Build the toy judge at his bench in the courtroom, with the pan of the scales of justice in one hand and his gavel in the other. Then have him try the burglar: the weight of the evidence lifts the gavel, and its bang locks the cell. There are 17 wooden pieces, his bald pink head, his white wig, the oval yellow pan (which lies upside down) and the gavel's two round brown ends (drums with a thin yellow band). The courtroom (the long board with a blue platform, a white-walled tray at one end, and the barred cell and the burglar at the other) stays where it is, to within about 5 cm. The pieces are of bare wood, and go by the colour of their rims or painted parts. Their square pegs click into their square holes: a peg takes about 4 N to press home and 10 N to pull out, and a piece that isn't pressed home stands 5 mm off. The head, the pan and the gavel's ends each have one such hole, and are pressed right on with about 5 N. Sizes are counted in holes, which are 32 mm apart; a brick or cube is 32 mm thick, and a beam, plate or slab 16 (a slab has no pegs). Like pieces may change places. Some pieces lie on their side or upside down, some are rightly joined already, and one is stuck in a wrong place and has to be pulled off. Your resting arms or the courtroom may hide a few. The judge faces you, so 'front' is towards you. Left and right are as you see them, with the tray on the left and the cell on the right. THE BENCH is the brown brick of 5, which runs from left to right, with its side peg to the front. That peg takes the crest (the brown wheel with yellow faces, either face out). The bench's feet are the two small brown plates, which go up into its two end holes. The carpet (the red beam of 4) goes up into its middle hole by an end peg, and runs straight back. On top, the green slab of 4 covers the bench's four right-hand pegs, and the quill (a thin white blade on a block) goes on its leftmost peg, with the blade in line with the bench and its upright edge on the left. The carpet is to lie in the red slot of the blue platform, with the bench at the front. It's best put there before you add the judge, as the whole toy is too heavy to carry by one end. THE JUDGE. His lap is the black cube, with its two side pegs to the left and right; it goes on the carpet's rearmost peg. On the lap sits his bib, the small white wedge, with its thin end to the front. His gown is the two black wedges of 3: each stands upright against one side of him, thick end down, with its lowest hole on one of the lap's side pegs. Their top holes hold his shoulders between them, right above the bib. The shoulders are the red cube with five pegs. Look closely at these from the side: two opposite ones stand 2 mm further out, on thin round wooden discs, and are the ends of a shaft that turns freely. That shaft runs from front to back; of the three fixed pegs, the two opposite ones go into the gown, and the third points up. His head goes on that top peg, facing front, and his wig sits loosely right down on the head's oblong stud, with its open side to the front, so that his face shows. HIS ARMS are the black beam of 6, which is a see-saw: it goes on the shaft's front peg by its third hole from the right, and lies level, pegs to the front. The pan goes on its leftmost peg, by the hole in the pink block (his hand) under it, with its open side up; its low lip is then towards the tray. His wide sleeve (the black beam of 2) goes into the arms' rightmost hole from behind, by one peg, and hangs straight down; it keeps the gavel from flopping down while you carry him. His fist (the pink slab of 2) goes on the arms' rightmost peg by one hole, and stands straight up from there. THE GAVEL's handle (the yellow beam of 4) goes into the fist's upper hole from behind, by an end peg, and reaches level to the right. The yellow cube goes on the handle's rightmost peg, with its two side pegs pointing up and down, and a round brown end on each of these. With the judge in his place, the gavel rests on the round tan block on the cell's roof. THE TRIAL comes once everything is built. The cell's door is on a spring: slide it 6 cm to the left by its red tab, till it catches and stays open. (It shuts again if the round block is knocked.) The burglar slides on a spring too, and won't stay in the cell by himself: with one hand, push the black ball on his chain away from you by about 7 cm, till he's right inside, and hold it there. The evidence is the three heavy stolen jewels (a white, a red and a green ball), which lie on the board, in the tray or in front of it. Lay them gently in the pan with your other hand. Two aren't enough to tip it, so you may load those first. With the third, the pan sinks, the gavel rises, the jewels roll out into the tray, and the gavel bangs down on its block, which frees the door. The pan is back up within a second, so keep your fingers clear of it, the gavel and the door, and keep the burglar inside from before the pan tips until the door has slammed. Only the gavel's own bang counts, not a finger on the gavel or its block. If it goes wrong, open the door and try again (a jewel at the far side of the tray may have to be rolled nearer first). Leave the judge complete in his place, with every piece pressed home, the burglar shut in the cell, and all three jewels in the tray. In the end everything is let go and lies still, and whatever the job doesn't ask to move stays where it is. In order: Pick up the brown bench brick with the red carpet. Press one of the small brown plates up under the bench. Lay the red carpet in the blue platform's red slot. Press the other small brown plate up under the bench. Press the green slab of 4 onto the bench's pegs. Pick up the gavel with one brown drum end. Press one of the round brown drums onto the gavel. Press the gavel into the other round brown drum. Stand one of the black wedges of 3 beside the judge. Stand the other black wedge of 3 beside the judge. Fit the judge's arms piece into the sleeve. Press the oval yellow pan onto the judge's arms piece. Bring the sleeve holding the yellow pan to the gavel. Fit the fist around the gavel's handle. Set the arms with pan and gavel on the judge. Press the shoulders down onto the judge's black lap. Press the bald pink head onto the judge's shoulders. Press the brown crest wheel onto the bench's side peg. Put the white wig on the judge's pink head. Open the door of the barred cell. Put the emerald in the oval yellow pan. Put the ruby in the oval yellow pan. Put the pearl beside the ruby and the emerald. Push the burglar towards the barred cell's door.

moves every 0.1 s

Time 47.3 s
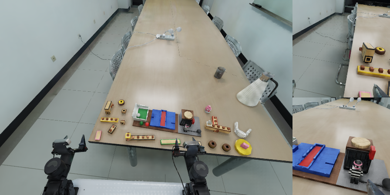C547 R559669332497509600600497503088 L406668335494505600600495506087

R502497500498501497492 L503498501497501499490
R504493500496501495492 L507495501494503498490
R505490501495501493492 L508492502493503498489
R504490501495501493500 L508492502492503498494
R502491501494500493494 L508494503492503498491
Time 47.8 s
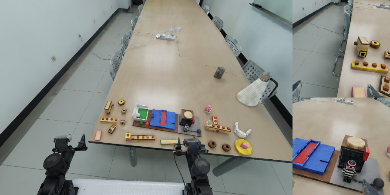C547 R561666332500516599599489501077 L409666335499515599600494502072

R504491501494501493495 L508494504492502498493
R505491502495501493492 L509494505492502498483
R505492502495501493494 L509493506491502498486
R505490503493500492489 L514492510488504498491
R506489503492500491491 L518492514485505498500
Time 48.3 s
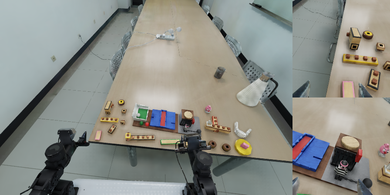C547 R563662333504526596598478501063 L415663339506532595600492496054

R508487505490500489494 L524494518483505499500
R509485507488500487500 L527496521482505500500
R507489505491500490500 L519498515487503500500
R508491505491499491500 L519501515489502501500
R509491507490499490500 L523504518487503502500
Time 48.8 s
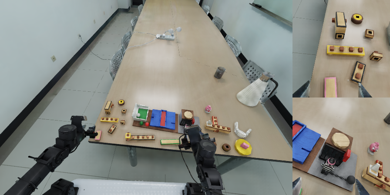C547 R568656336510540591593463506060 L427662347513554583599491490054

R507489508490498490500 L525504519487503502500
R507491507490498491500 L525507517488502502500
R509492507490498491500 L527510517488502503500
R510492508490498491500 L529512518488503503500
R506495505493498493500 L518507511492501503500
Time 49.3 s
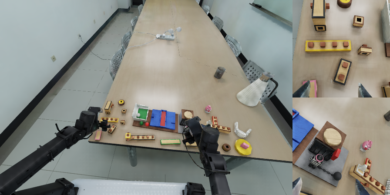C547 R572652340514552584587452515060 L440667356516570570599493485054

R505496506493498494500 L518510509493501503500
R508495508491498493500 L523514511491501504500
R510492510490497492500 L528519514489502505500
R507496506492498494500 L519513509492501504500
R507496506492497494500 L518514507494501504500
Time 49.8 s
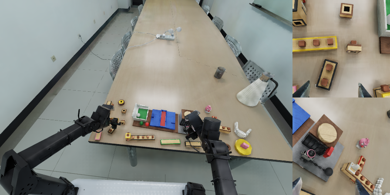C547 R575650344517562577581446524060 L451673361514580559598496482054

R510496509490496493500 L522518508493501504500
R511496511488496493500 L525522508492502505500
R513498513486494492500 L521525509493501504500
R517499515483493491500 L516526511496500504500
R519501516482492490500 L508522511
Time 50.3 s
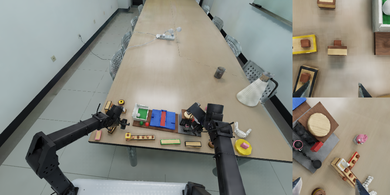C547 R583648352521574564572444542060 L461686365511587549598500478054

R519504516481491491500 L503516512
R520507514481491492500 L501505509
R521509513480490493500 L499501505
R521512512480489494500 L499498502
R522514511480489495500 L499498502
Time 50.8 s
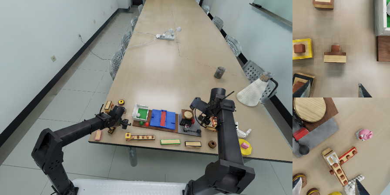C547 R593652361522588543558453567060 L462689367510586549598500479054

R522517509480488496500 L498498502
R522519507480488497500 L498498501
R521522505480487498500 L499498501
R521523503480487499500 L499498501
R520526501481486501500 L499498501
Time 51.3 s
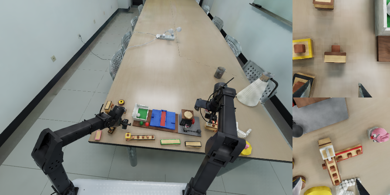C547 R605662367520596519542474587060 L462689367510586549598500479054

R520528499481486502500 L498498502
R518528496482487503500 L498498502
R515525494483488504500 L499499501
R509516493488491503500
R504514492492494502500 L499499501
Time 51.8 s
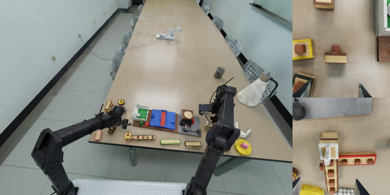C547 R614673367515599500528496596060 L462689367510586549598500479054

R501513494495496502500 L499499501
R502514495496498502500 L499499501
R502513496497498501500
R501508497498498501500
R500506497
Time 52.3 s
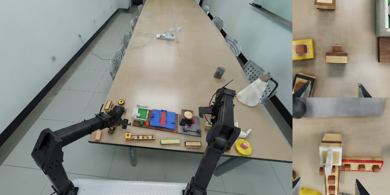C547 R615679366514599497525499597060 L462689368510586550598501479054

R499506497
R499507497
R499505497
R499504497
R499500497
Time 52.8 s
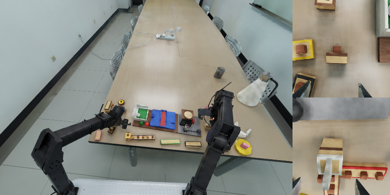C547 R615683366513599496524500597060 L462689368510586550598501479054

R498497497
R498496497
R498496497
R498495497
R498495497
R498496497
R497496497
R498496497
R498496496
R498496496
R498496497
R497496497
R497496497
R498496496
R498496496
R498496497
R498496497
R498496496
R497496496
R497496497
R498496497
R498496496
R498496496
R497496496
R500505497 L501507505
R502514497 L503515510
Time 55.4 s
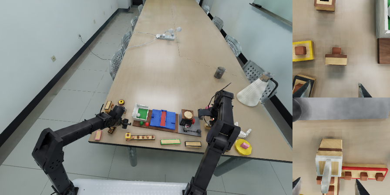C547 R616685366513599496524500597060 L462690369510586550598501480054

R501511498 L502513508
R501510498 L501513507
R501510498 L502512508
R500510497 L502513507
R500508498 L502510505
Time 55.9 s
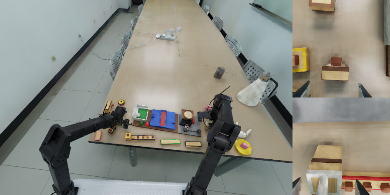C547 R617692366513599497524500597060 L463696372509586550598501480054

R499507497 L502508505
R499505498 L502508505
R499504498 L501508504
R499504497 L502507503
R499506496 L502508503
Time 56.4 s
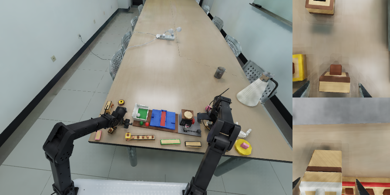C547 R617695366514599497524500597060 L463699374509586550598501481054

R498503497 L502506502
R498501498 L501504501
R498501497 L501502501
R498501497 L501502500
R498500497 L501502500
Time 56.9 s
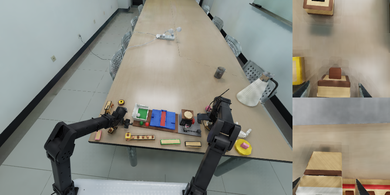C547 R618696366514599497525499597060 L463700375509586551598501480054

R498499497 L501502500
R497500497 L501502499
R497500497 L501502499
R498499497 L501503499
R498499497 L501503499
R497499497 L501502499
R497499497 L501503499
R498499496 L501503499
R498500496 L501502499
R497499497 L501502499
R497499497 L501502499
R497499497 L501502499
R498499497 L501502499
R498499497 L501502499
R498499497 L500502499
R498499497
R498499497
R498499497
R498499498
R498499498
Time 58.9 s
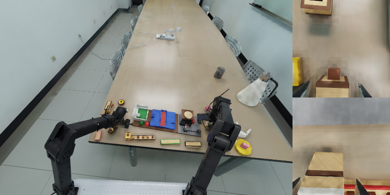C547 R617696365514599497525500597060 L463700375510586550598501480054

R498499498
R498499499
R499499499
R499499499500500501460 L500500500500499500460
R498499499500500501460 L500500500500499500460
R498499499500500501460 L500500500500500500460
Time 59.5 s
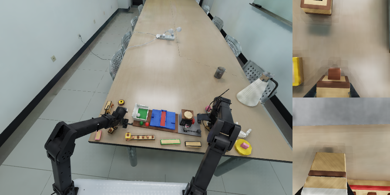C547 R617696365513599496524500597031 L463700375510586550598501480031

R499499499500500501470 L500500500500500500470
R498499499500500501470 L500500500500500500470
R498499499500500501470 L500500500500499500470
R498499499
R498500499
R498499499
R498499499
R498499499
hold
hold
R498500500
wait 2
R499490500 L500490500
R499480500 L500481500
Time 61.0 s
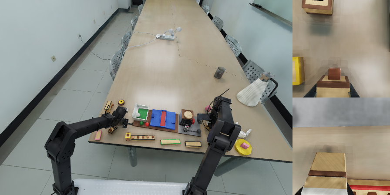C547 R617694365511599496525501597031 L463699375509586549598501480031

R500466501 L501466499501502499490
R500458502501500498490 L502454498503503498490
R490467511505500498490 L505463496505508498490
R481479519509499499490 L507479493506512498490
R476483527512499500490 L509490492506514498490
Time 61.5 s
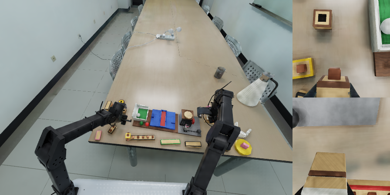C547 R612681370511599503523494597031 L464686373514583553596501473031

R477481529515500500490 L511489493508514497490
R478480529515501500490 L511486494509514496490
R479481528514500500490 L511486494509514497490
R477481527514500501490 L511487494510514497490
R475480526515499502490 L511487492511515497490
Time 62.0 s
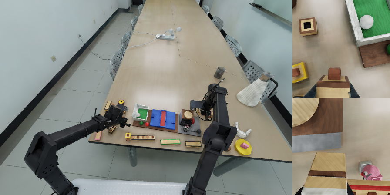C547 R600674381507597523522476595031 L466683370526576559590503456031

R479481524514499502490 L510487493510513497490
R477480523514499502490 L510486493511513497490
R475480523514500503490 L509487492511513498490
R473479523514499503490 L509487492511513498490
R470478521513499505490 L509486491512513498490
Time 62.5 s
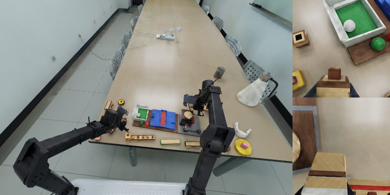C547 R587667389500592539521462590031 L469679366538567564581509442031

R469479518512499506490 L508486490512513498490
R468480516512499506490 L508486490512512498490
R466480514511499508490 L508487490512512498490
R464481512509499509490 L508487489512512498490
R463481510508499510490 L507486489513512498490
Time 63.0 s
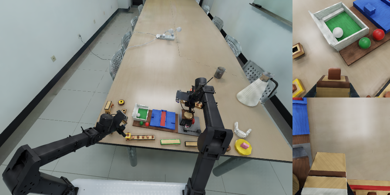C547 R570662393488587549524455586031 L470676361549557566571519432031

R476486508507500506490 L506488493509509498490
R475487506506500507490 L506488492510509499490
R470487504505500509490 L506488487512510499490
R468486503504499510490 L506487487513511499490
R464486501503499511490 L506485486515512499490
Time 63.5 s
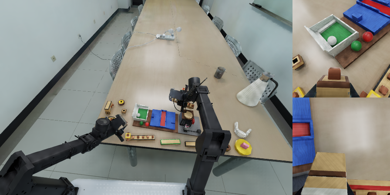C547 R556659393476583550528457586031 L471673357557547568562529427031

R464488499502500511490 L506484482517513499490
R474490500502500508490 L505486486513510499490
R473490498501500509490 L505485486514510499490
R470491495500500511490 L504485482517512500490
R476492497501500509490 L504487485513510499490
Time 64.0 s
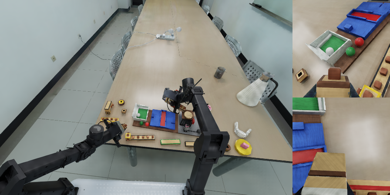C547 R543658389464581547533464587031 L471670350566534567551545427031

R472492495499500510490 L505486487513508499490
R470493492497501510490 L505487486513508499490
R469493491497500510490 L504488486513508500490
R467493487495499511490 L511484491509506499490
R468495484492500512490 L517482495505504499490
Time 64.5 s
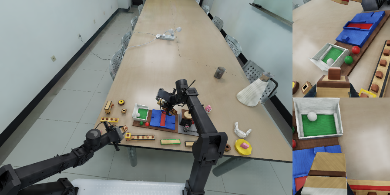C547 R530657383453579539537477590031 L474665345571525565545555430031

R470496484492501511490 L517482498504502499490
R469497481491501511490 L514487500
R469497479489501511490 L513490500
R474496482491501510490 L510491500
R474496481489501510490 L506493500
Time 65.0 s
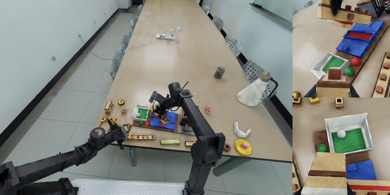C547 R517658373442578526540499592031 L480661345572524565544557431031

R473496478488501510490 L503496499
R475496481490500509490 L502496499
R475496479488501508490 L502496499
R474495476487501509490 L502496499
R478495478489501508490 L502496499
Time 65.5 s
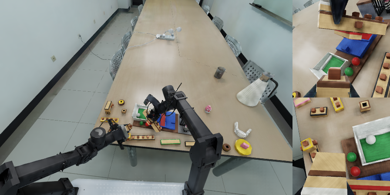C547 R507659362435575511540522589031 L480661345572525565544557431031

R478494477488501508490 L502496499
R477494475485501507490 L501496500
R479495478488500506490 L501496500
R481495479488500506490 L502496499
R484495481489501505490 L502496499
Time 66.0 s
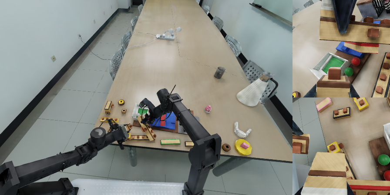C547 R499659352430571497540542582031 L480661345572525565544557431031

R484494481489501506490 L501496500
R489494488493501505490 L501496500
R491494491494500504490 L501496499
R491494490494500503490 L502496499
R490493489494500504490 L501497500
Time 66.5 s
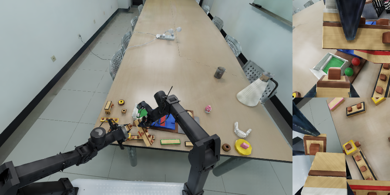C547 R495658346428569490539553575031 L480661345572524565544557431031

R490494491495500504490 L501497500
R492494494497500504490 L501496499
R493494494497500503490 L502496499
R493494493497500503490 L501497499
R492494492496500503490 L501497500
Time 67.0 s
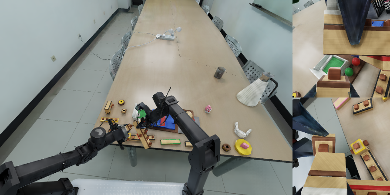C547 R493658343427567486540557572031 L480661345572524565544557431031

R493494494496499503490 L501496500
R495495497498499503490 L501496499
R496495499499500503490 L502497499
R496496500500500503490 L502497499
R496496500500500503490 L501497500
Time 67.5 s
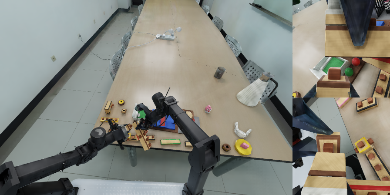C547 R493658341427567484540559570031 L480661345572524565544557431031

R496495501501499503490 L501496500
R496495501501499503490 L501496499
R496495501501500503490 L501497499
R496495501501500503490 L501497500
R496495501501499503490 L501496500
R496494501500499503490 L501497499
R496495501500500503490 L502497499
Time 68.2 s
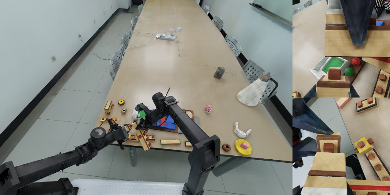C547 R493657341427567485539559570031 L480661345572524565544557431031

R496495501500500503490 L502496499
R496496501500499503490 L501496499
R496496501501499503490 L501497500
R496496501500500503490 L501497500
R496496501500500503490 L501496499
R496496501501499503490 L501496499
R496496501501499503490 L501497499
R496496501 L501497499
R496496501 L501496499
R496496501 L501496500
R496496501 L501496500
R497497501 L501497499
R498498501 L502497499
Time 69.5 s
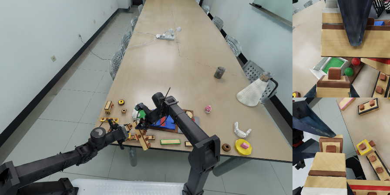C547 R492657342426565484538560570031 L480661345572524565544557431031

R498498500 L501497499
R499499500 L501496499
L501496499
L501497500
L501497500
L501496499
L502496499
L501497499
L501496499
L501496499
L501497500
L501497500
L501496499
L502496499
L501497499
L501497499
L501497500
L501496500
L501496499
L502497499
L501497499
L501496500
L501496500
L501497499
L502497499
L504497499500501497490
L507497500499502496490
L507495500499501497490
L506494499
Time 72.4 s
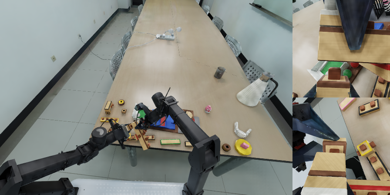C547 R492657342425565484537560571031 L481661345572524565545555430031

L505494499
L503496500
L503497499
L503498498
L502496498
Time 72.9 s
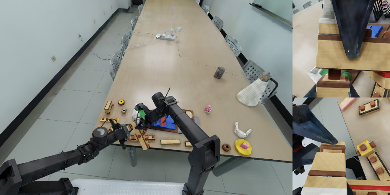C547 R492657342425565484537560571031 L483660345573524564545555429031

L500494499
L500494501
L500494503
L502497502
L504500501
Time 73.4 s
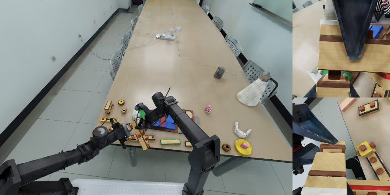C547 R492656342425565485537560571031 L483660345572525564545555429031

L504498498
L503495495
L501492496
L499491497501502498490
L500492500501502498490
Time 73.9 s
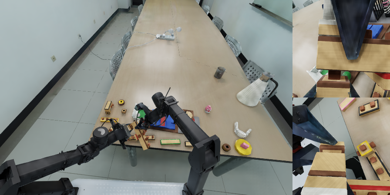C547 R492656342425565484537560571031 L483659345572525565545555429031

L502493502501502498490
L503497502
L504499501
L503499500
L502498498
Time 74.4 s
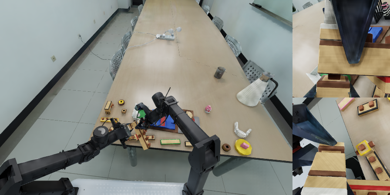C547 R492657342426565485538560571031 L484659345573524564545555429031

R498500498 L505491497502502497490
R497502498498499500490 L508486496504503496490
R497502498 L508485497504504496490
R497502497 L509482496504505495490
R497503497 L511479495505506495490
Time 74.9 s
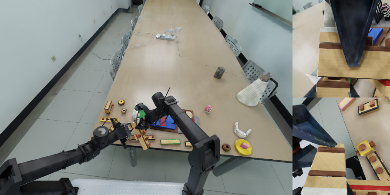C547 R492657342426565484538560571031 L484659345573523564545555429031

R496504497 L512477494505506494490
R496504497 L513476494506506493490
R497505497 L512475494506507493490
R497505497 L512475494506507493490
R496503497 L512474494506506492490
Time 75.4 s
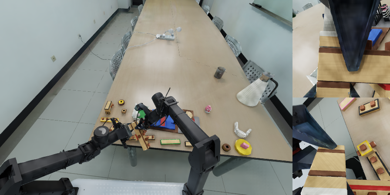C547 R492657341425565484537560570031 L485658345573523564544555429031

R495502498499498500490 L512473494506506492490
R496503498 L511474495505506492490
R497504498499499499490 L511476495505505493490
R496505497 L511476494505506493490
R496505497 L511476494505506493490
R496505497 L511476494505506493490
R496505497 L511476494506506492490
R496505497 L511476494506506492490
R496505497 L511475494506506492490
R496505497 L511475494506506492490
R496505497 L511476494506506492490
R496505497 L511476494506506492490
R496505497 L511475494506506492490
R497503498 L508483496504504495490
R498502499 L505490497502502497490
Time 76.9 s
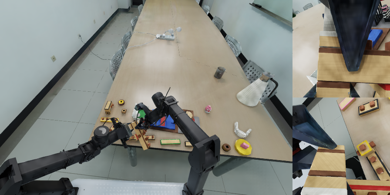C547 R492656342426565484538560570031 L485658345573523564545555429031

R499501499500500500490 L502495499501501498490
R500501500 L501499500501500500490
L501498499
L501497499
R499501500500500500514 L501497499
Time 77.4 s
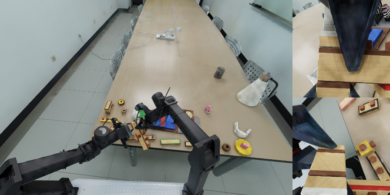C547 R492657342426565484538560571032 L485658345573523564545555429031

R499501499500500500512 L502497499
R500500500500500500510 L502497499
R502502502 L501496500
R502502502 L501495500
R502502502 L501495500
R502502502 L501496500
R502502502 L501496500
R512495504 L501495500
R521487506 L501495500
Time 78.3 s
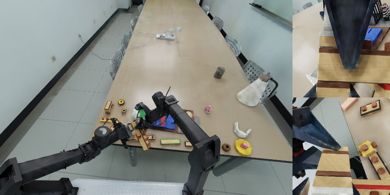C547 R493654342425564484537560571042 L485659345573524564544555429031

R528480506500501498506 L501496500
R530479504500500498506 L501495500
R528481502 L501495500
R522484492506503498505 L499491505502501494490
R515486482512508497500 L497488509502501490490
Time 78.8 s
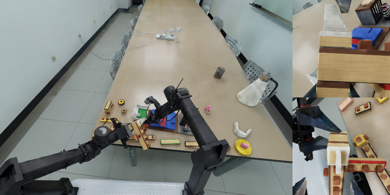C547 R505644342425566490540556572050 L484659346573523564545554429031

R510486481518512497500 L493481515503501484490
R508489486519514498500 L491476517504501481490
R507495490517515500500 L487472516506502479490
R506496491516516502500 L484471514507503479490
R504496494516516505500 L484473510508504481490
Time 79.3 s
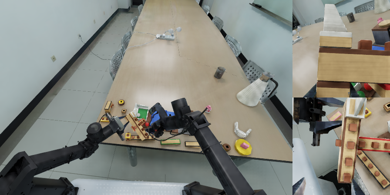C547 R508638331425562522553537576051 L478652355575501566559544432031

R502497497515516506500 L484475506508504484490
R495503507509511504500 L489480501507503489490
R490507514504507501500 L493485499505503492490
R489511516502504500500 L496489498504503495490
R492510513501504499500 L496491499503502496490
